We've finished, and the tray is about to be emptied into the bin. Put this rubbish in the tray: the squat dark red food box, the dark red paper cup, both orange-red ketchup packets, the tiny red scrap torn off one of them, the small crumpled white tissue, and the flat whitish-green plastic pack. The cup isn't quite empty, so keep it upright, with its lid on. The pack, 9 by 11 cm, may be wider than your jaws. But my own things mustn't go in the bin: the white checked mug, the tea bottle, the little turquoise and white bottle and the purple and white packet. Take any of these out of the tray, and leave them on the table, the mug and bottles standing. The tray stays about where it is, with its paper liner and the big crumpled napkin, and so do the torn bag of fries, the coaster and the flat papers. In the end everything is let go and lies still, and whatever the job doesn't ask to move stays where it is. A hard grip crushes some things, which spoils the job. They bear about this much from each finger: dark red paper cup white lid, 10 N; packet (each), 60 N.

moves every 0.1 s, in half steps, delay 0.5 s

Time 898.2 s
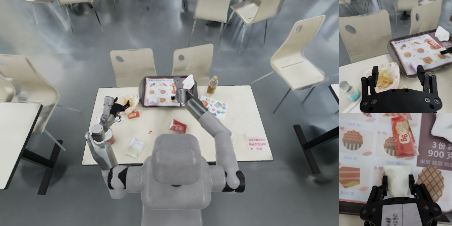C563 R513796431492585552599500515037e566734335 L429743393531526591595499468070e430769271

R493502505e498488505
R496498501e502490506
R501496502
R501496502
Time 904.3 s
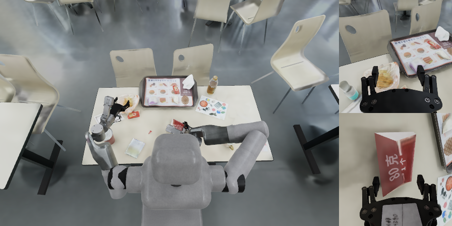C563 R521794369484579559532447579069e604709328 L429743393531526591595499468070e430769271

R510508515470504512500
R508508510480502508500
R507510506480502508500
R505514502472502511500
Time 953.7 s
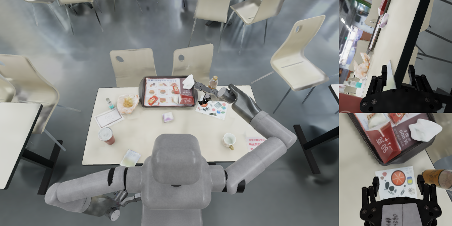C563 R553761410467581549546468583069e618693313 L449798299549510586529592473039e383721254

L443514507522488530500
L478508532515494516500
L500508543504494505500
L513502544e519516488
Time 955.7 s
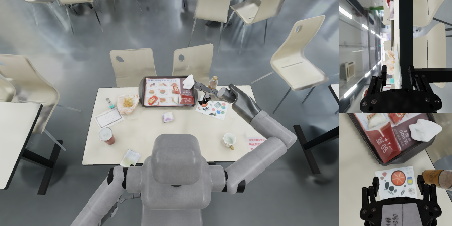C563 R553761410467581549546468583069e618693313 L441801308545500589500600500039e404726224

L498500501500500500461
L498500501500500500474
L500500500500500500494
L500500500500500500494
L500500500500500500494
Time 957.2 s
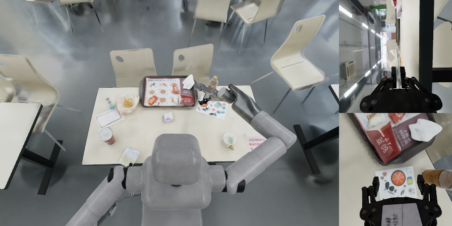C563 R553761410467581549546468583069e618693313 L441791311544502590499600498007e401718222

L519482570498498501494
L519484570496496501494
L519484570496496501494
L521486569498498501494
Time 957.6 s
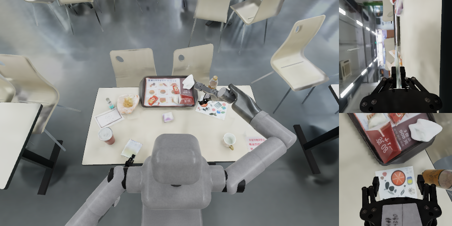C563 R553761410467581549546468583069e618693313 L445788326540507591498600493007e401719223

L521486571498498501494
L521488571496496501494
L521488571
L521488569498498501494
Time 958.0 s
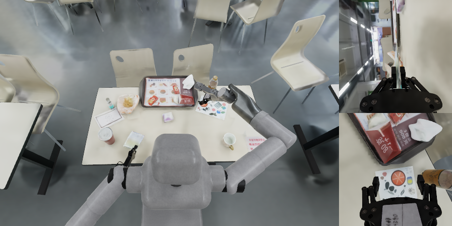C563 R553761410467581549546468583069e618693313 L449786341538511592497599489007e400725227

L519490570496496501494
L521490571498496501494
L521490571498496501494
L519494572498496501494
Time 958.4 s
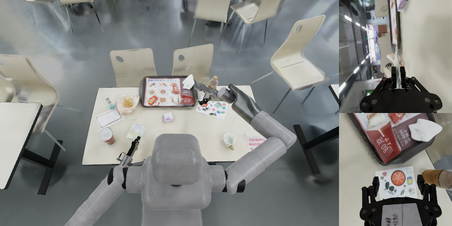C563 R553761410467581549546468583069e618693313 L452785353536514592496599486007e401732231

L519494572498498501494
L519496572496498501494
L519494572498496501494
L521496571497496499494
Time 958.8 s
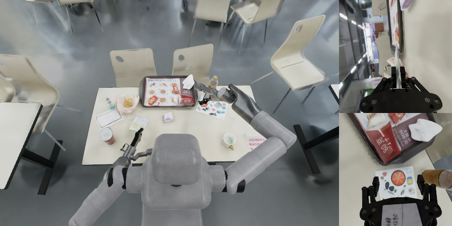C563 R553761410467581549546468583069e618693313 L455784367533519592494598482007e403742239

L521498569496498500494
L519494572498498501494
L519494572498496501494
L521496571496496501494
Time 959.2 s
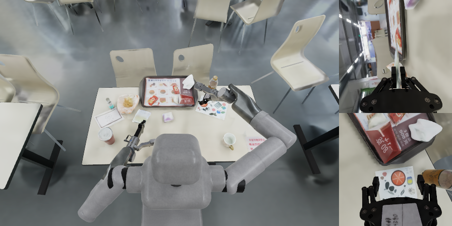C563 R553761410467581549546468583069e618693313 L459784381531522593493598479007e406752249

L521496571496496501494
L521494571496496501494
L521494571496498501494
L521494571496498501494
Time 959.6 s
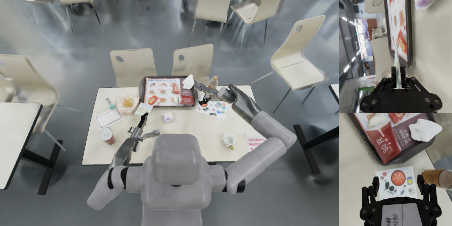C563 R553761410467581549546468583069e618693313 L463785397529526592493597475007e412760263

L521494571496498501494
L523494570496496500494
L521492569494496502494
L521492569494498502494
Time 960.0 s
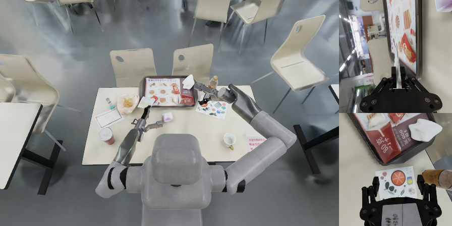C563 R553761410467581549546468583069e618693313 L466785409526529592493596472007e417764275

L519492572496498501494
L521494571494496502494
L523498570494496502494
L523498570496498501494
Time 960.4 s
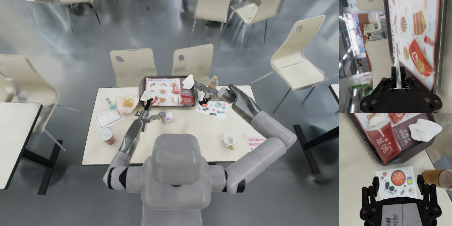C563 R553761410467581549546468583069e618693313 L470784423524533591492594468007e424765289

L514500542
L511502534496498501494
L513510538
L515506539496498501494
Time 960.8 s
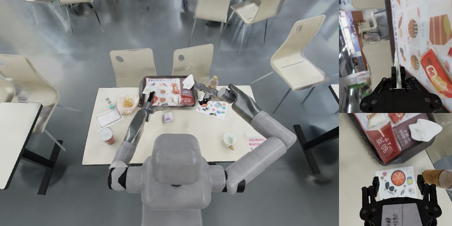C563 R553761410467581549546468583069e618693313 L473784438521537590492593464007e431763302

L509504524
L508510516e502486521
L507518512e500488517
L501518513
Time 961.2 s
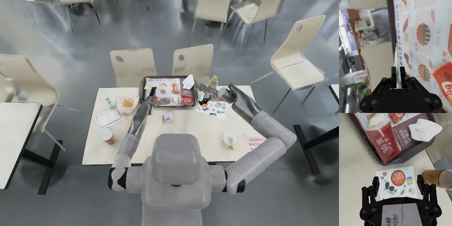C563 R553761410467581549546468583069e618693313 L475785446519540590492592461007e436759311

L500514511
L507512508498500501494
L507512508
L507510508
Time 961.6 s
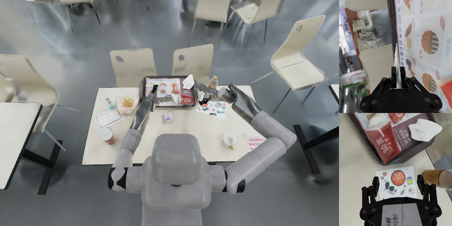C563 R553761410467581549546468583069e618693313 L477787451519541589492591460007e438757316

L505510507
L506506504
L504502500
L504500500e493496505
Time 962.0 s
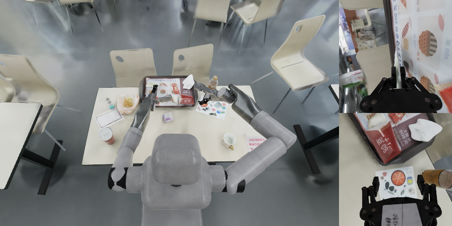C563 R553761410467581549546468583069e618693313 L477790453518542589492591459007e440755318

Le493496503
hold
hold
hold
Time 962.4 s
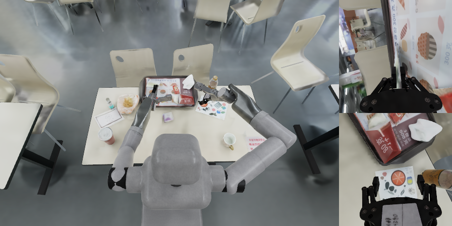C563 R553761410467581549546468583069e618693313 L478791454518542589492591459007e440754320

hold
hold
hold
hold
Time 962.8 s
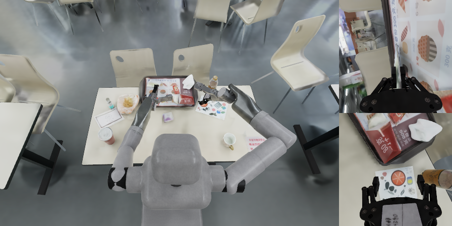C563 R553761410467581549546468583069e618693313 L478791454518542589491591459007e440754320

hold
L496492480499500498534
L492482462499500498534
L486476448499500498526
L482472443501500497508
L475472441502500493500
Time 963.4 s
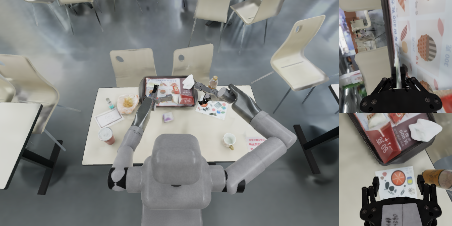C563 R553761410467581549546468583069e618693313 L478790453518542589491591459010e438755318

L467474442500500489500
L461474444499498487500
L459474445501498487500
L459474445501500487500
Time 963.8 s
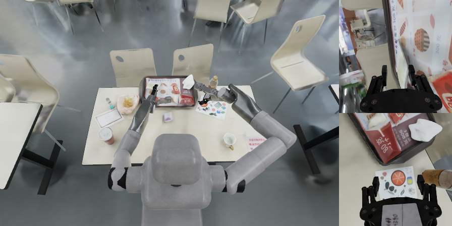C563 R553761410467581549546468583069e618693313 L475786445519542589492591459039e433758312

L459476445500500489500
L460474447500500489500
L462476446501500487500
L457476446501500487500
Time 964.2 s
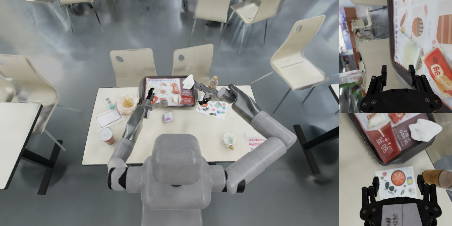C563 R553761410467581549546468583069e618693313 L468780432522539589502591459039e424762299

L457476446499500487500
L457474446499498487500
L459476445499500487500
L458478443499500487500
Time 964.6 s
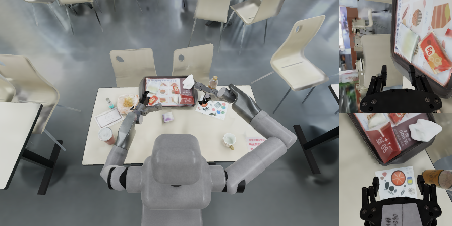C563 R553761410467581549546468583069e618693313 L461775422526537589510591459039e417762289

L455478445499498487500
L459478445497500488500
L457478446497500488500
L457480444497498488500
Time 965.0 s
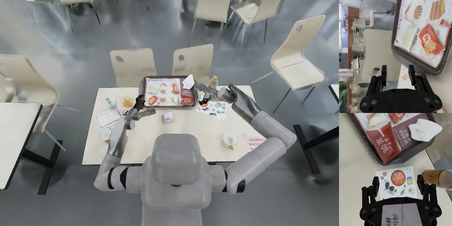C563 R553761410467581549546468583069e618693313 L453770411529535589519589459039e412761277

L457482444497498488500
L458482443497498488500
L456482442497498488500
L458484441496498489500e499474438
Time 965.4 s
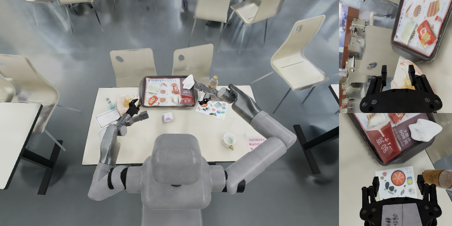C563 R553761410467581549546468583069e618693313 L445765401533533589528586458039e408758265

L457486444495498487500e505474440
L458484443496498489500
L456484442496496489500
L458486441496498489500
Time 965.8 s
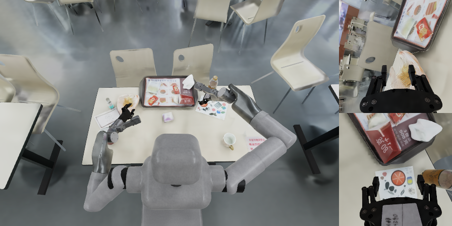C563 R553761410467581549546468583069e618693313 L436761388535531588538582456039e407753251

L456486442496498489500
L454486443496496489500
L454486443496496489500
L456488442495496487500
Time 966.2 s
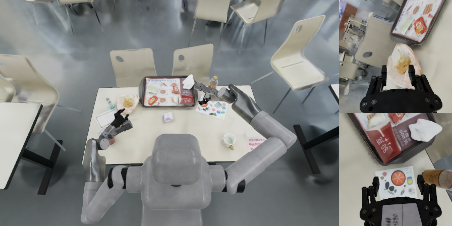C563 R553761410467581549546468583069e618693313 L428758376538530588546576454039e409749240

L456490442495496487500
L453494441493496488500
L451498442493496488500
L451500442493496488500
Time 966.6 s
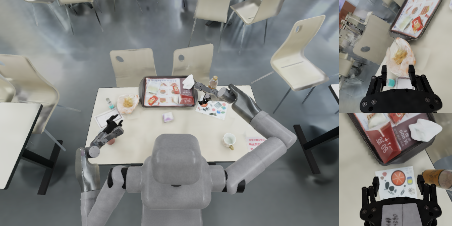C563 R553761410467581549546468583069e618693313 L420754365540529587554570452039e413745231

L451504442492496486500
L452508444492494484500
L452512444492494484500
L454518443490496485500
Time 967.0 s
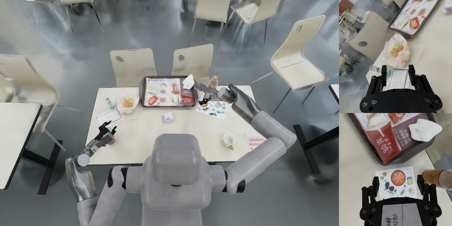C563 R553761410467581549546468583069e618693313 L413753355541528587561562451039e417741225

L453522445489496483500
L454530449489496483500
L455536451489496483500e478452483
L460542458488496481500e469446486
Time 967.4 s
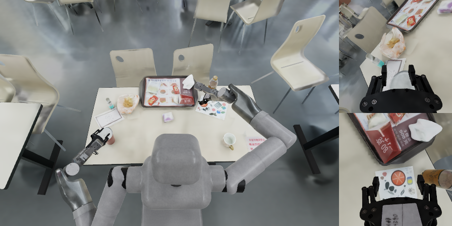C563 R553761410467581549546468583069e618693313 L404754342543528586570550449039e419737220

L464556458482496481500
L469560465484496481500
L471560470486496482500
L473564476486498482500e458472514
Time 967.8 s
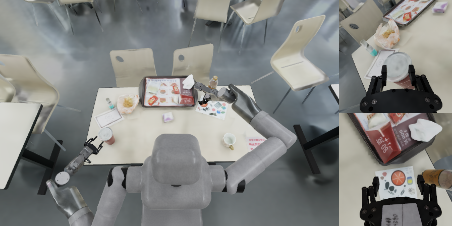C563 R553761410467581549546468583069e618693313 L395759332544528585577537448039e418732218

L475562480486498482500e451468517
L487544484489500489500
L494538491493498492500
L495542498492498490500e471488518
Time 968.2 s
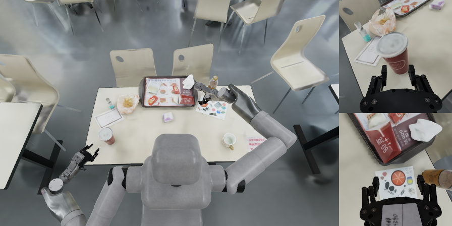C563 R553761410467581549546468583069e618693313 L389770326546530584582522447039e413727218

L493542498492498490500e465482520
L496528495493502494500
L503520503
L506516510499500498500
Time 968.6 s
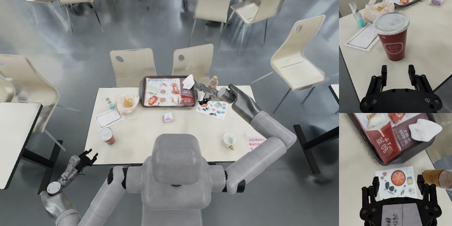C563 R553761410467581549546468583069e618693313 L386779323547531582585510448039e406724221

L507516512e481488512
L506514509499500498500e477482513
L508516503
L504512505497500497500
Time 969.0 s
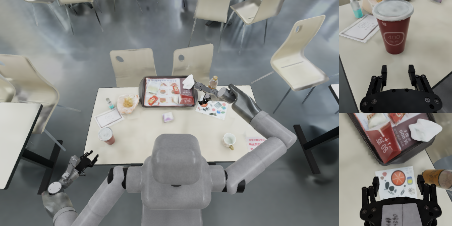C563 R553761410467581549546468583069e618693313 L385786324548532581585503448039e402723224

L503510507
L503510507
L504506505e487488510
Le488486507
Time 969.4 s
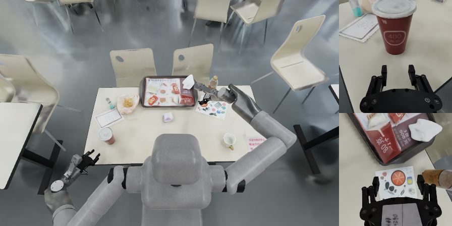C563 R553761410467581549546468583069e618693313 L386788326549532581586502448039e400722226

L503504497
hold
hold
hold
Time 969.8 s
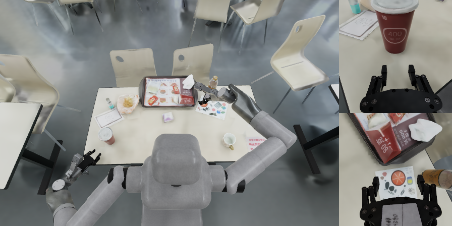C563 R553761410467581549546468583069e618693313 L386790327548532582586501449039e398722227

hold
L510506513500500500530
L518512529500500500530
L526518544499500498520
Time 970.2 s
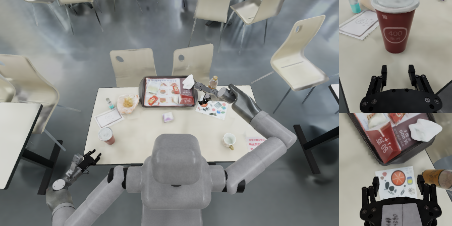C563 R553761410467581549546468583069e618693313 L386790327548532581586501449039e397721228

L530522549499500498505
L532522550
L531522552
L530516549
L525510542
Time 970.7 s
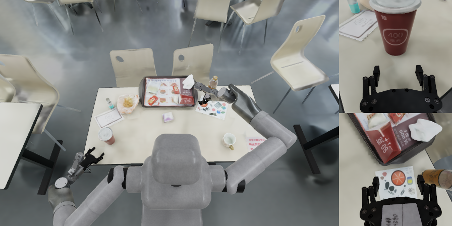C563 R553761410467581549546468583069e618693313 L389793333548533581586500449069e396723230

L522508534
L512506521
L510502515
L509502518
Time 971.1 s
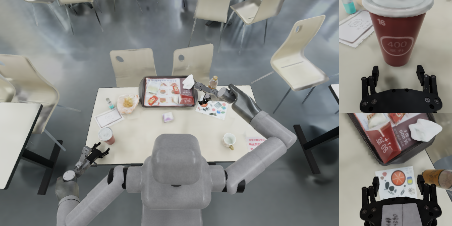C563 R553761410467581549546468583069e618693313 L395798342548532581586500449069e395727234

L511502517
L510502513
L507502512
L508500514
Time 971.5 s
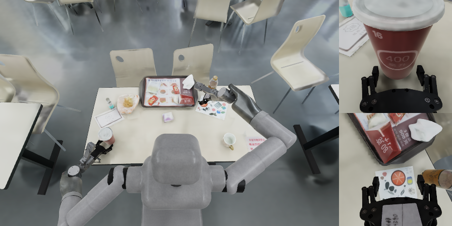C563 R553761410467581549546468583069e618693313 L398799347548532581586500449069e394729236

L508500514
L507502512
L505502507
hold
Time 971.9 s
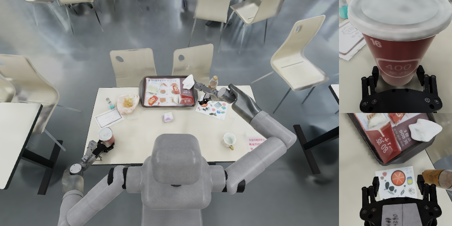C563 R553761410467581549546468583069e618693313 L399799349549532581586500449069e394730238

hold
hold
L500500500500500500495
L500500500500500500495
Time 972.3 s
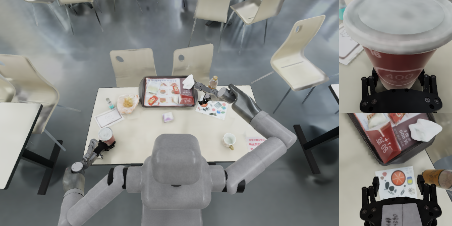C563 R553761410467581549546468583069e618693313 L401799351549532581586500449069e394731238

hold
hold
hold
hold
L507476506
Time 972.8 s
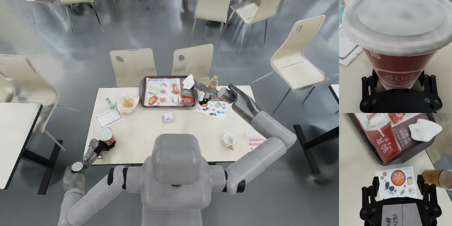C563 R553761410467581549546468583069e618693313 L401799351549532581586500449067e394731238

L513454510
L525452525
L539462534
L549474543
L552484544
L554494545
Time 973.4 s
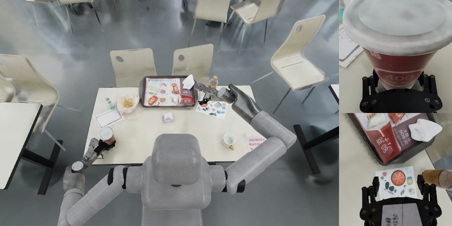C563 R553761410467581549546468583069e618693313 L402795353549532581586500449067e393730238

L555498547
L555500547e505534528
L555500547e507538529
L556498549
